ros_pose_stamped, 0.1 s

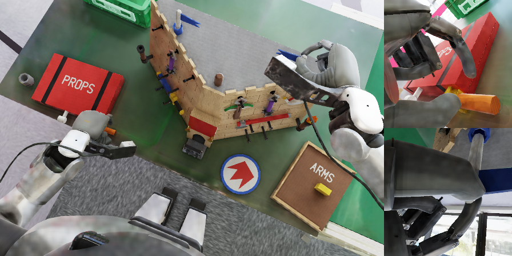R 556 -149 387, 18 47 -86, 98 -15 13, 10, tips 96 106 119, 78 138 116, 44 105 59, 26 112 67, 5 111 69. L 291 303 51, 0 18 -98, -100 -3 0, 27, tips 47 -103 136, 37 -155 131, 12 -108 69, -7 -113 76, -29 -111 74. Camera 183 -33 974, 22 9 -97, 36 -93 0
right_pose: {position: {x: 0.5563, y: -0.1487, z: 0.3874}, orientation: {x: -0.721, y: -0.642, z: -0.232, w: 0.119}}
right_gripper: {position: 0.0101}
right_thumb: {thumb_x: 0.0964, thumb_y: 0.1063, thumb_z: 0.1193}
right_index: {index_x: 0.0781, index_y: 0.1383, index_z: 0.1159}
right_middle: {middle_x: 0.0442, middle_y: 0.1048, middle_z: 0.0595}
right_ring: {ring_x: 0.0259, ring_y: 0.1119, ring_z: 0.0671}
right_little: {little_x: 0.0049, little_y: 0.1114, little_z: 0.0694}
left_pose: {position: {x: 0.2911, y: 0.3030, z: 0.0508}, orientation: {x: -0.714, y: 0.695, z: 0.062, w: 0.063}}
left_gripper: {position: 0.0268}
left_thumb: {thumb_x: 0.0465, thumb_y: -0.1030, thumb_z: 0.1363}
left_index: {index_x: 0.0373, index_y: -0.1553, index_z: 0.1306}
left_middle: {middle_x: 0.0119, middle_y: -0.1079, middle_z: 0.0692}
left_ring: {ring_x: -0.0071, ring_y: -0.1130, ring_z: 0.0756}
left_little: {little_x: -0.0289, little_y: -0.1105, little_z: 0.0742}

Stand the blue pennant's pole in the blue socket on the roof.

right_pose: {position: {x: 0.5540, y: -0.1480, z: 0.3750}, orientation: {x: -0.729, y: -0.638, z: -0.216, w: 0.125}}
right_gripper: {position: 0.0000}
right_thumb: {thumb_x: 0.0964, thumb_y: 0.1062, thumb_z: 0.1194}
right_index: {index_x: 0.0781, index_y: 0.1381, index_z: 0.1158}
left_pose: {position: {x: 0.2911, y: 0.3030, z: 0.0509}, orientation: {x: -0.713, y: 0.695, z: 0.062, w: 0.063}}
left_gripper: {position: 0.0309}
left_thumb: {thumb_x: 0.0465, thumb_y: -0.1039, thumb_z: 0.1362}
left_index: {index_x: 0.0373, index_y: -0.1550, index_z: 0.1305}
